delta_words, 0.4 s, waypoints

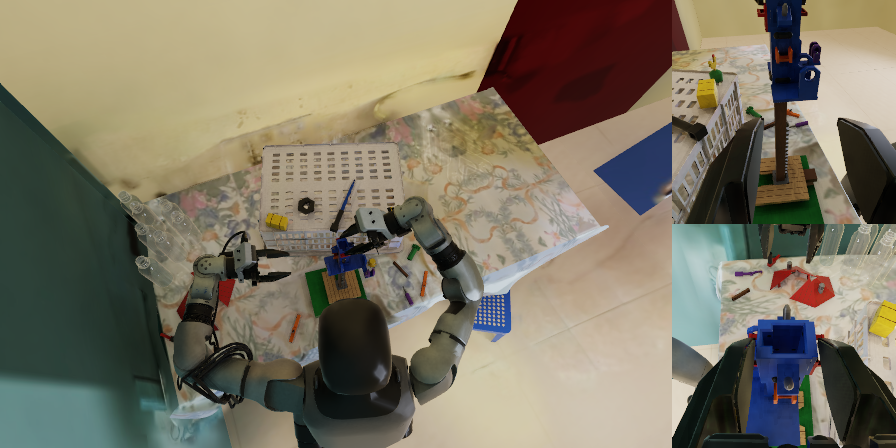R 27 810 336, -84 50 -22, -24 2 97, 34. L -113 853 303, 98 14 12, 12 0 -99, 41. Camera 1163, 0 90 43, 100 0 0

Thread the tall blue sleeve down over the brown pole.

R down 3 away 1 tipright 1 close 34 L right 0 close 1
